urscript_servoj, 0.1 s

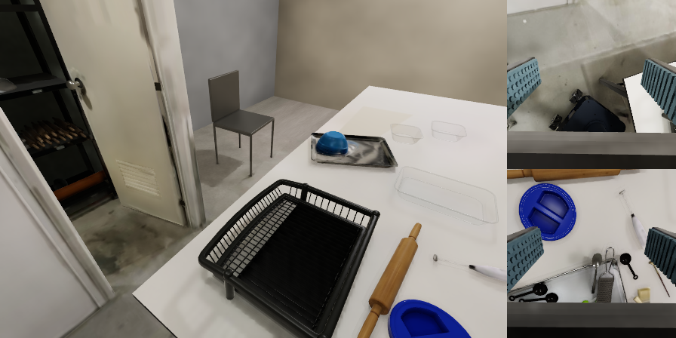R joints 52 -1 -107 102 125 -20, 343 -499 328, 27 1 -96, 62 -77 17, 84. L joints -56 1 -107 78 -126 119, 357 495 339, 33 2 -94, 61 -77 20, 84. Torso joints 135. Base. Head 0 34. Camera 102 0 618, 83 0 -56, 0 -100 1
servoj([0.9116, -0.0200, -1.8667, 1.7799, 2.1760, -0.3506]) # right
rq_move(0) # right
servoj([-0.9841, 0.0105, -1.8757, 1.3604, -2.1913, 2.0711]) # left
rq_move(0) # left
set_torso([0.135])
set_base([0.000, 0.000, 0.0000])
set_head([0.0000, 0.5881])

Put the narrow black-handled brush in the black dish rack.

set_base([0.008, -0.002, 0.0202])
